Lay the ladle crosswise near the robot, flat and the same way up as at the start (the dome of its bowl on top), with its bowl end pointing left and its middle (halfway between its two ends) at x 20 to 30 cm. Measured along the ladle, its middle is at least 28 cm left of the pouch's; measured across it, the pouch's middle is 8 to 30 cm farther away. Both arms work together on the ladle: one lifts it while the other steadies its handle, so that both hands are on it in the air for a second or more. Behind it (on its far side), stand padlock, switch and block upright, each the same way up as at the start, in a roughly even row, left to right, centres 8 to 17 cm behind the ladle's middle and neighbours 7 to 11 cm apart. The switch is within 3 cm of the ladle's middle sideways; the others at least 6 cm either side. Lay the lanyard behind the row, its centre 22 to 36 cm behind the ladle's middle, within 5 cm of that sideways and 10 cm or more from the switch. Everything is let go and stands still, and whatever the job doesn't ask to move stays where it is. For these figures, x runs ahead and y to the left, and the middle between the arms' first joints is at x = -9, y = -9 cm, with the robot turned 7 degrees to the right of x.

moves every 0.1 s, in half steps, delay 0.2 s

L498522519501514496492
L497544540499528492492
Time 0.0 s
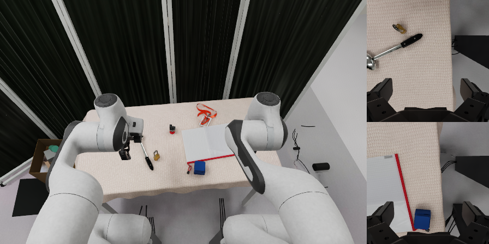C556 R567713360502600501501501400085e566629240 L442714357502600501502501400085e441629239

L496566558497542488487
L496584568494548485492
L502572554492536487495
L504570558492536487492
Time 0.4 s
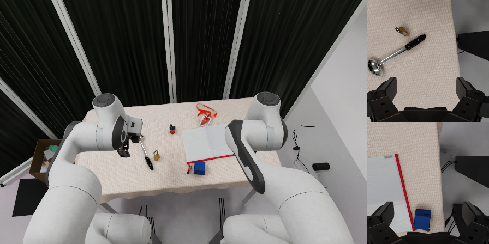C556 R567713360502600501501501400085e566629240 L441719363505600502487503401069e439627245

L506568565492540487492
L507550553494534488494
L505556559492536487492
L504564564492540487492
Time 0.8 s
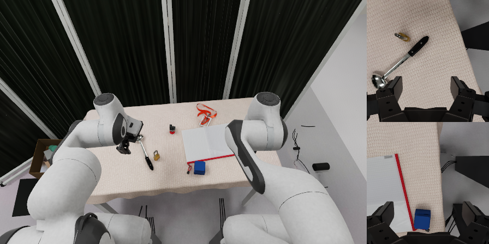C556 R567713360502600501501501400085e566629240 L440728369510600498469501405061e437623258

L504552554494532488492
L502562560491534488492
L503568565491540488492
L505556556493532490494
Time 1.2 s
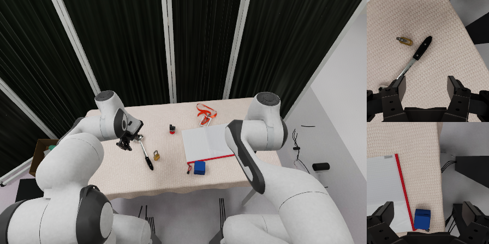C556 R567713360502600501501501400085e566629240 L440735376514599493454500411050e437621272

L503564562493534490493
L501572568491540488493
L500558556493532490495
L500566560490534490500
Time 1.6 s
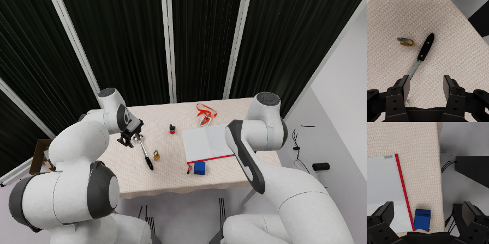C556 R567713360502600501501501400085e566629240 L440742382516598488439501421038e438622286

L498574562487540490500
L502558550489532492500
L501564548486534492500
L502562544486532492500
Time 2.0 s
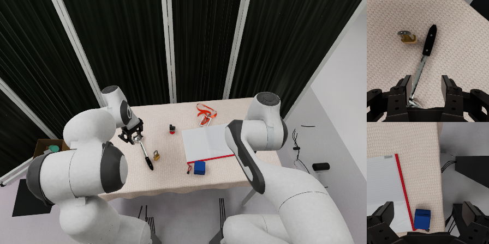C556 R567713360502600501501501400085e566629240 L439750390517597483426501432039e440625300

L504558541487532490500
L505556534487528490500
L507552528489522492500
L507546520490516493500
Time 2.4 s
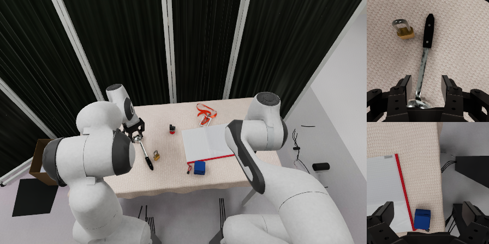C556 R567713360502600501501501400085e566629240 L438757395515596477417500444039e442629311

L506540515490512493500
L506532509492510494500
L505528506492510494500
L505526506492508494500
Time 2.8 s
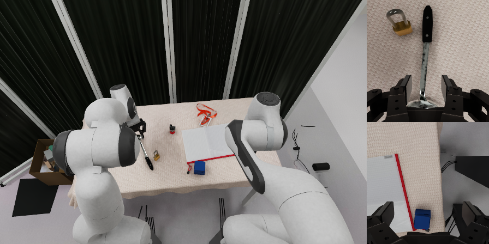C556 R567713360502600501501501400085e566629240 L438763398514595474414499450039e443632318

L505526506492508494500
L504524505492508494500
L505520504493506492500
L503514502495504494500
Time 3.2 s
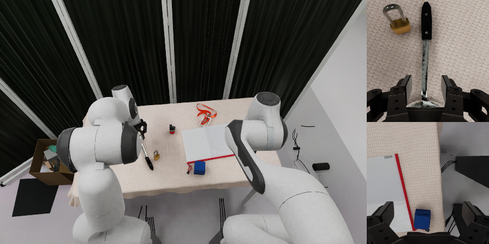C556 R567713360502600501501501400085e566629240 L438766398514595472412499453039e443634320

L503510500495502494500
L503506500495502494500
L506506499495502494500
L504506501495500496500
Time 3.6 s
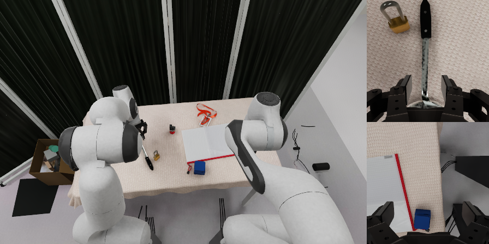C556 R567713360502600501501501400085e566629240 L438767399514595472411499454039e443635322

L502506501
L502506501
hold
hold
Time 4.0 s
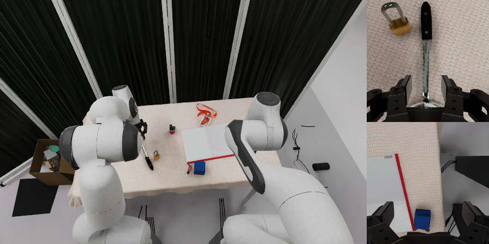C556 R567713360502600501501501400085e566629240 L439767399515594470411500454039e443636323

hold
L501496498
L500496497
L500496497
L500496497
L500496497
L500496497
L502524497
L505550496501500498500
L509566492
L508578489
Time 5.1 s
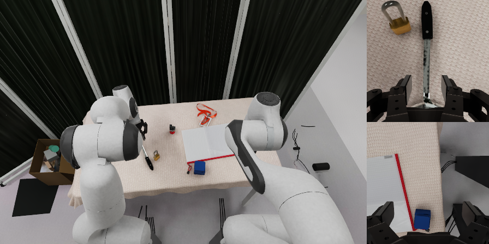C556 R567713360502600501501501400085e566629240 L439768399516594469411500454039e443637324

L505574486
L504562485
L502542491
L500526497
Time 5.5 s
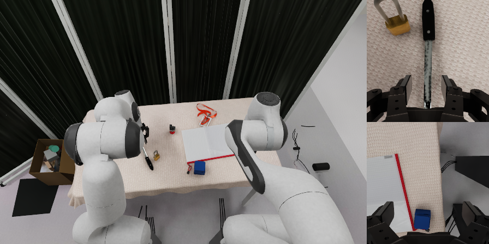C556 R567713360502600501501501400085e566629240 L441777396516593467411500454039e444639327

L497516500506502502500
L498512503506502502500
L498510499
L500508497
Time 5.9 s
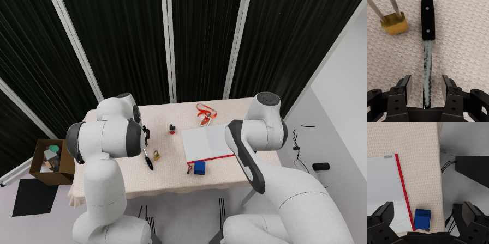C556 R567713360502600501501501400085e566629240 L441779396516594468411500454039e444640328

L500504497500500500461
L498502499500500500461
L499500502500500500465
L499498502500500500474
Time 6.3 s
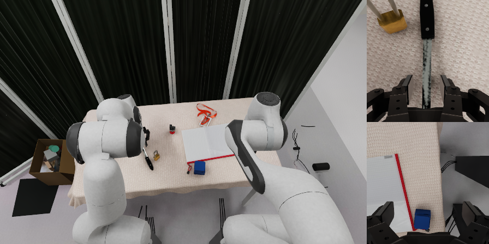C556 R567713360502600501501501400085e566629240 L441781396516594469411500455026e444640328

L502498501500500500483
L502498501500500500489
L502498501500500500489
L502498501500500500489
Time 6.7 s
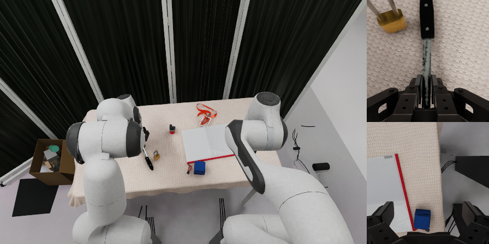C556 R567713360502600501501501400085e566629240 L441781396516594469411500455011e444640328

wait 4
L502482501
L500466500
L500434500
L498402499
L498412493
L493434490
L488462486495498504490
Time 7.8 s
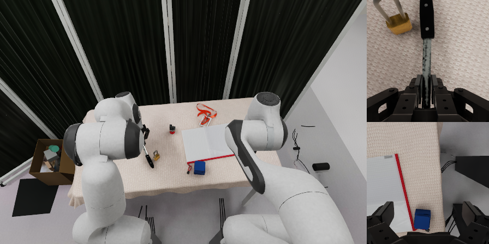C556 R567713360502600501501501400085e566629240 L442773398517594472411503455011e443638325

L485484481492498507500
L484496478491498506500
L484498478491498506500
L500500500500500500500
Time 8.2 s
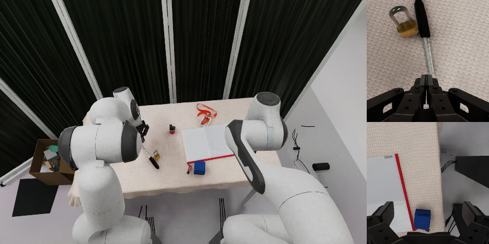C556 R567713360502600501501501400085e566629240 L442768398518594472411503455001e443635322

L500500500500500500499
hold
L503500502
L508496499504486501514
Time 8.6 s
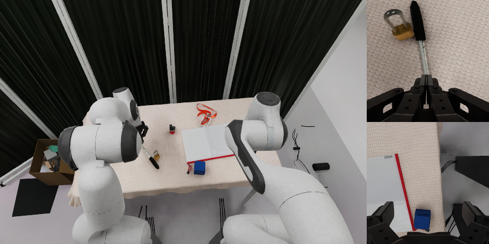C556 R567713360502600501501501400085e566629240 L441768397517594470411502455001e443635322

L514492495506470502500
L520486493508456503500
L526482492510448503496
L530480490512446504500
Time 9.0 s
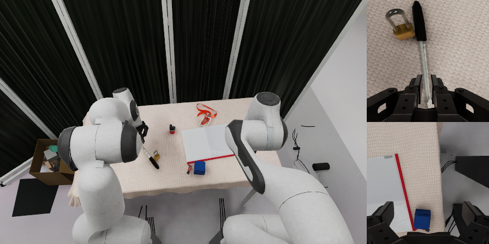C556 R567713360502600501501501400085e566629240 L441768396518594472416500446015e443634320

L531480489514444505500
L532480487514444505508
L532480487514444505508
L531480486511444506509
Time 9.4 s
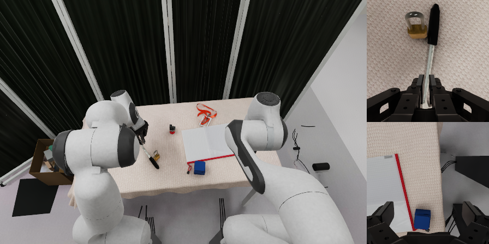C556 R567713360502600501501501400085e566629240 L444766395521596480432499426011e443631315

L528480486511444506500
L527480488511444506506
L527480488511444506500
L527480488510442507508
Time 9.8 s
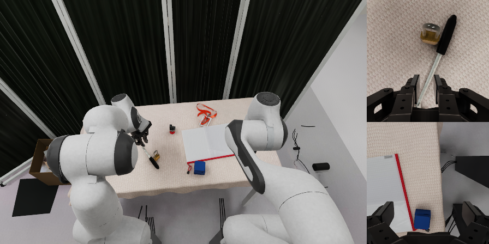C556 R567713360502600501501501400085e566629240 L447764393521597487451498413020e443628310

L527480488510442507500
L525480487510444507507
L522480487508444509500
L521480486506446509507
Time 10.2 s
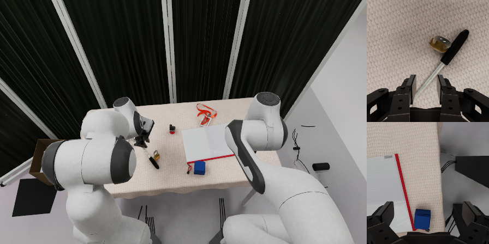C556 R567713360502600501501501400085e566629240 L451762391519598495480499402028e443626303

L518480486504446511500
L520480487504446511506
L520480487504446511500
L522480487506446509500
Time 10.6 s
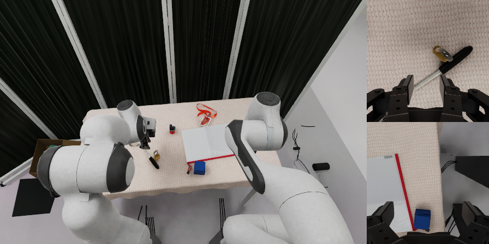C556 R567713360502600501501501400085e566629240 L453760388514599499508498400036e443624298

L524482488506448509500
L525482487504448508500
L525484487503448510500
L527484488501446508500
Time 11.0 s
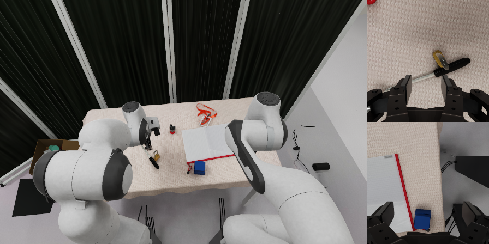C556 R567713360502600501501501400085e566629240 L456758386509600501534498406038e443623294

L527486488501446508500
L528488486500448507500
L528490483498448506500
L521492486498462503500
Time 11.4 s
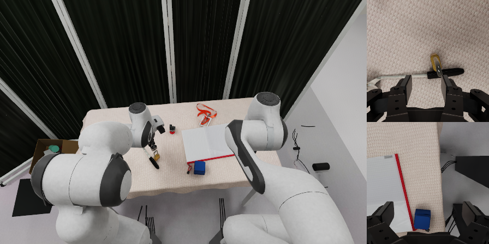C556 R567713360502600501501501400085e566629240 L459757384503600502558500418038e443622292

L515498487498474503500
L510504490499482502500
L510508490499484502500
L512512491499484502500
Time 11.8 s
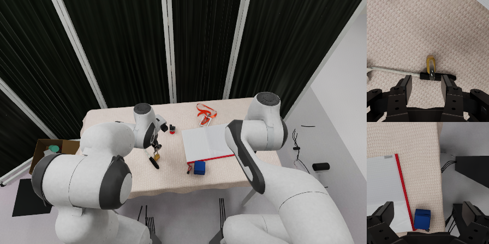C556 R567713360502600501501501400085e566629240 L461757383501600501571500429038e443622291

L515516494499484502500
L512514497500488503500
L512512501500494503500
L509508504
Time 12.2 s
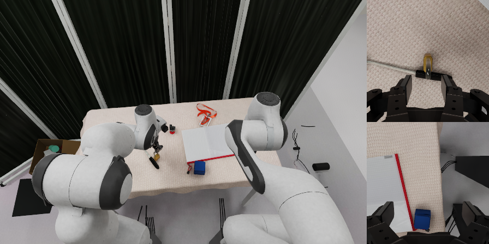C556 R567713360502600501501501400085e566629240 L461758381501600500576499435038e444622291

L509506504
L508506506
L508506506
L508504506
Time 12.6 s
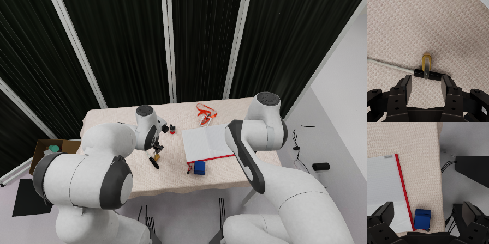C556 R567713360502600501501501400085e566629240 L461759381500600500577500436038e444622292

L507504508
L506502509
L502502507
L501500506
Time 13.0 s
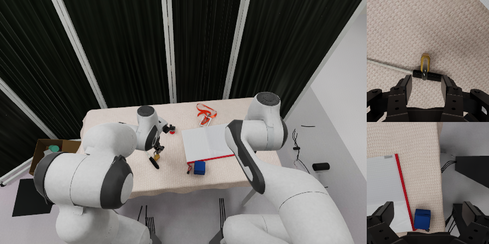C556 R567713360502600501501501400085e566629240 L462759381500600500577500436038e444622292

L499498504
L499498504
L499498504
hold
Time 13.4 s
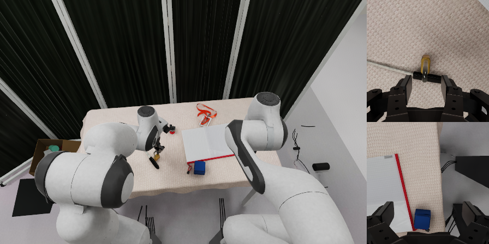C556 R567713360502600501501501400085e566629240 L463759381500600500577500436038e444622292

hold
hold
hold
hold
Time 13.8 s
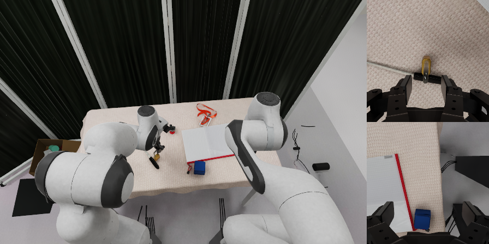C556 R567713360502600501501501400085e566629240 L463759382500600501577500436038e444623293

L497524500498502499500
L495548504498506499500
L496562505498506499500
L498568503498506499500
L497560500
L497548500
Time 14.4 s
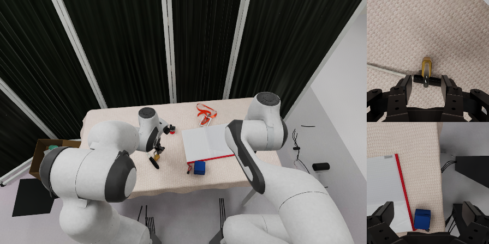C556 R567713360502600501501501400085e566629240 L462766382499600500576501435038e446624298

L499528502
L500512503
L502502504
L502496504
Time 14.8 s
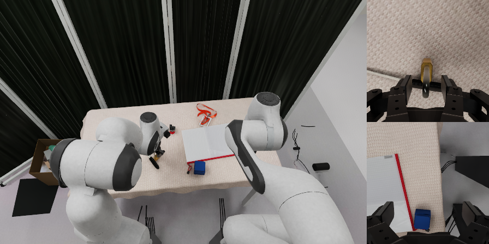C556 R567713360502600501501501400085e566629240 L462772381498600499576501435038e447626303

L502496501
hold
L500498497501500498462
L500498497500500500462
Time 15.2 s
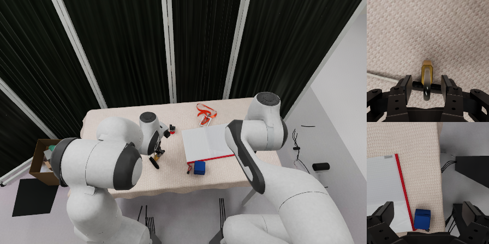C556 R567713360502600501501501400085e566629240 L462772382500600500575500434038e447626303

L500500497500500500465
L498500496500500500474
L498500496500500500483
L498500496500500500491
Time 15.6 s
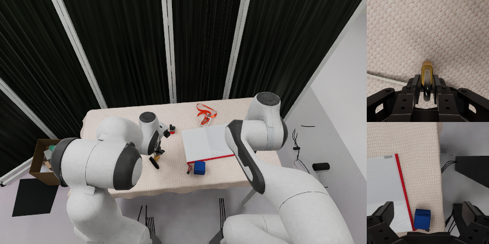C556 R567713360502600501501501400085e566629240 L462772382500600500575500434009e447626303

L498500496500500500492
L498500496500500500492
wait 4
L498484496
L498468496
L500434497
L501402498
L501410498
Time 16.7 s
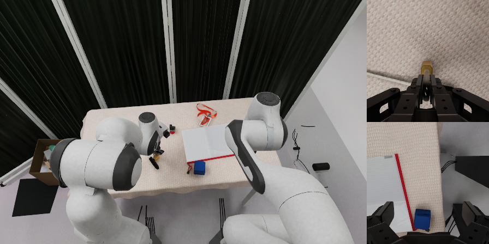C556 R567713360502600501501501400085e566629240 L462771382500600500575500434008e447625302

L501428498
L498456499
L498480496
L496492495
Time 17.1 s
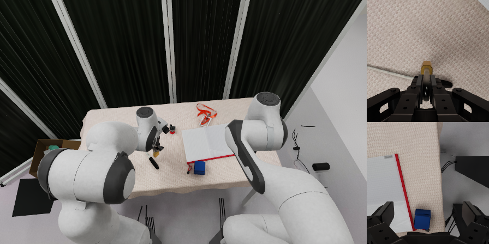C556 R567713360502600501501501400085e566629240 L463760382502600502575500434008e445623294

L496494495
L497492500
L498490503
L501490506
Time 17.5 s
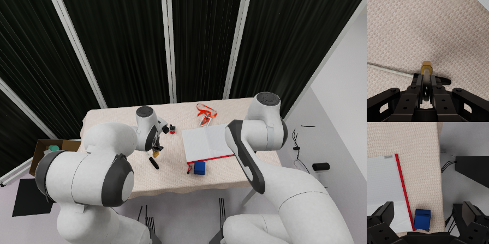C556 R567713360502600501501501400085e566629240 L462760381501600500574499433008e444623293

L501492508
L502494507
L501498506
hold
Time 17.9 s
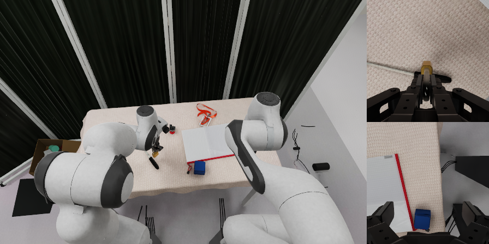C556 R567713360502600501501501400085e566629240 L462759381500600500575500433008e444622292

hold
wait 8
L477502500500514500492
L453500502500530500492
L429498504500542500492
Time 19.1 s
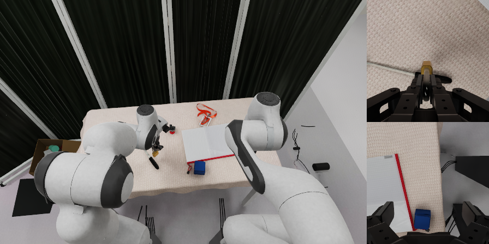C556 R567713360502600501501501400085e566629240 L462759382500600500575500433008e444622292

L413498502500550500492
L410498499501552498492
L412500496501554498492
L418504495501556498492
